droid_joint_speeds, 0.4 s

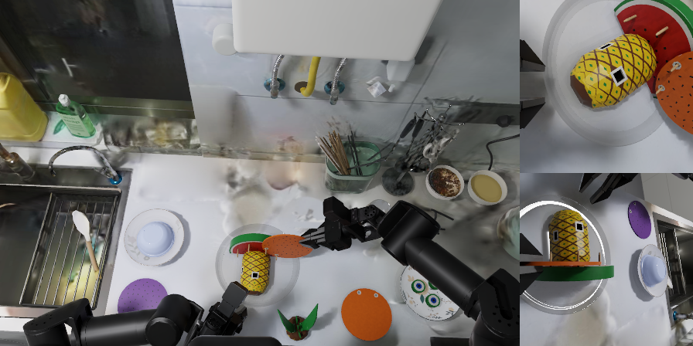R joints -89 -64 108 -100 -58 11 50, 422 -158 135, -8 76 -64, 99 -3 -15, 4. L joints -30 45 -72 -138 92 39 73, 252 18 44, 47 -29 -83, -53 -85 0, 26. Camera 52 -26 1252, 45 0 -89, 5 -100 2

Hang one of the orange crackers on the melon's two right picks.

[0.01, 0.04, 0.00, 0.06, 0.00, -0.02, 0.02, 1.00, 0.00, 0.00, 0.00, 0.00, 0.00, 0.00, 0.00, 0.75]
